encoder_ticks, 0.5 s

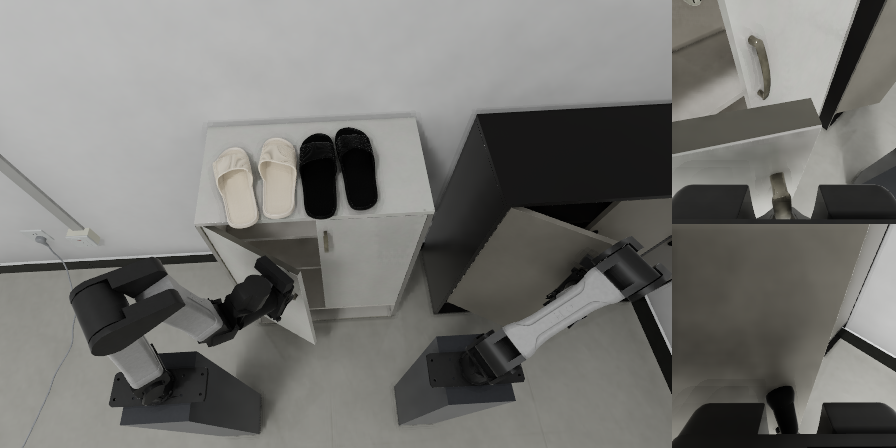R joints -64 147 47 65 -13 -10, 220 -711 -239, 56 -61 -56, -74 -67 1, 7. L joints -56 102 19 47 -9 -7, 203 70 -121, 57 -58 -58, -71 -71 1, 10. Camera -136 -44 827, 50 -2 -87, -5 -100 -1
1323,3719,2585,2783,1901,1939,7,1406,3213,2265,2585,1948,1966,10

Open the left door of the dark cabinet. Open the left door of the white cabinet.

1322,3692,2535,2778,1912,1951,37,1415,3161,2223,2562,1986,2009,37
